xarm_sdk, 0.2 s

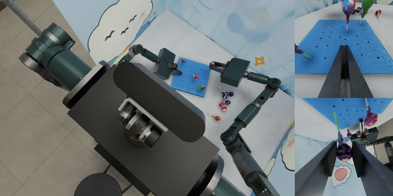R 515 -36 124, -15 90 -40, -97 -5 24, 24. L 405 86 31, 33 -78 -53, -92 -39 0, 0. Camera -12 -26 1006, 18 16 -97, 65 -76 0
right.set_servo_cartesian([514.9, -36.2, 123.9, 149.0, 62.2, -114.8])
right.set_gripper_position(260)
left.set_servo_cartesian([405.0, 85.8, 30.9, 179.6, -58.0, -66.4])
left.set_gripper_position(0)

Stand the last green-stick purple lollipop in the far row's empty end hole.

right.set_servo_cartesian([523.6, -33.6, 112.8, 144.1, 64.5, -118.8])
right.set_gripper_position(194)
left.set_servo_cartesian([404.8, 85.9, 30.6, 179.5, -58.0, -66.4])
